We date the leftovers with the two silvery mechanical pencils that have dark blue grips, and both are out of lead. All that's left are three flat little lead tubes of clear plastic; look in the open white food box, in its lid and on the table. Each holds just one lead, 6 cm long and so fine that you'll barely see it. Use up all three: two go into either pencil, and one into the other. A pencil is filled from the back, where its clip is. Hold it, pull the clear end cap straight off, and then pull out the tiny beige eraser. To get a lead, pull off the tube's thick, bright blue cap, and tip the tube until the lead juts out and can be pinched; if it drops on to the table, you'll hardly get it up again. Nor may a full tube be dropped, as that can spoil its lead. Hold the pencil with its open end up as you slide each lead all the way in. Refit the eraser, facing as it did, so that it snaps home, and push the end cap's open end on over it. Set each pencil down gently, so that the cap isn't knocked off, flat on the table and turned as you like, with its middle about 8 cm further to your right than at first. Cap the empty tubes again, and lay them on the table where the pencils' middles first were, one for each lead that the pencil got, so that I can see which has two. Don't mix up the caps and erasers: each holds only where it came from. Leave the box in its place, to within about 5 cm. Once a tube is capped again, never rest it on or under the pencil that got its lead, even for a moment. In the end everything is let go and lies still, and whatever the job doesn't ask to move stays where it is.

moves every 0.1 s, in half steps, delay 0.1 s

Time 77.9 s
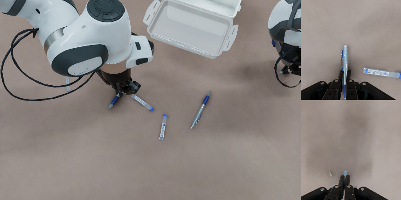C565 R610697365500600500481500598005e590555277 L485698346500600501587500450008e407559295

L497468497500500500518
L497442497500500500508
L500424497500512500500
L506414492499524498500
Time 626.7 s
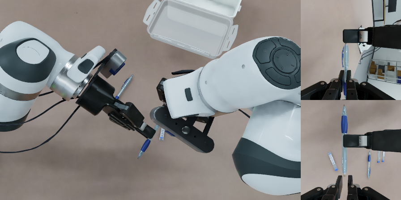C565 R516659317467591523419460542014e619535254 L507660301580541456533409476008e361571314

L498500501
L498500504
R499500498
R497500497500498500500 L498498504
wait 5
R503500503
R503500503
R503500503
R503500503
hold
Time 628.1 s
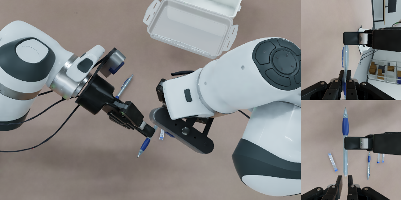C565 R516659316467591523419460542014e619535254 L507660301580541456533409476008e360571314

hold
hold
hold
hold
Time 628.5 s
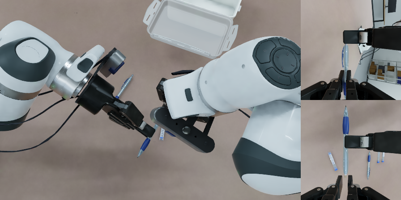C565 R516659317467591523418460541014e619535254 L507660301580541456533409476008e360571314

R499500498500500500493
R500500500500500500493
R500500500500500500493
hold
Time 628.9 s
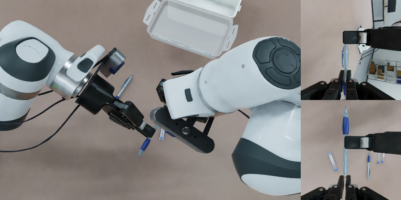C565 R516659317467591523418460541008e619535254 L507659301580540456533409476008e360571314

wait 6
R500500500500500500494
R500500500500500500494
R500500500500500500495
hold
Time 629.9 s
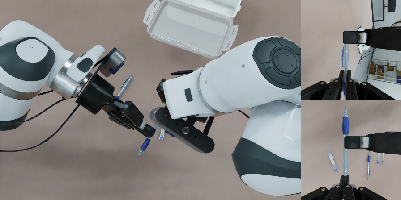C565 R516659317467591523418460541002e619535254 L507659301580540456533409476008e360571314

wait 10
R503502503
R505502506
R506500508
R507500512
R510500515
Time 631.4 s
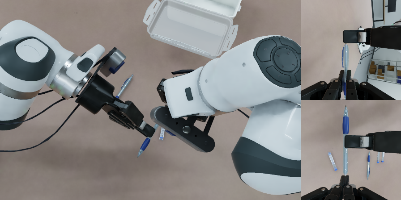C565 R516659317467591523418460541002e619535254 L507659301580541456533409476008e360570314

R513500518
R511500519
R509500514
R505500509
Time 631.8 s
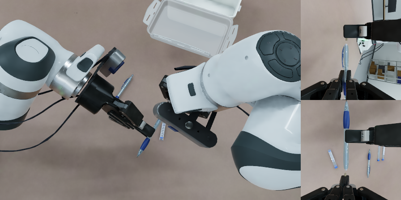C565 R518659319467591523418460541002e619535254 L507660301580541456533409476008e360570314

R504498505
R503498503
R503498503
R503498503
R503498503
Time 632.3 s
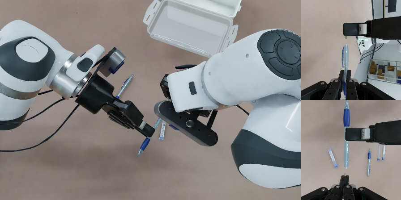C565 R518660320467591523418460541002e619535254 L507660301580541456533409476008e360570314

hold
hold
hold
R497498497
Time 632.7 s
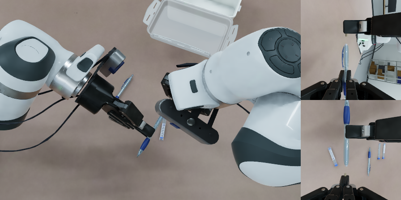C565 R519659321467591523418460542002e619535254 L507660301580541456533409476008e360570314

R497498497
hold
hold
hold
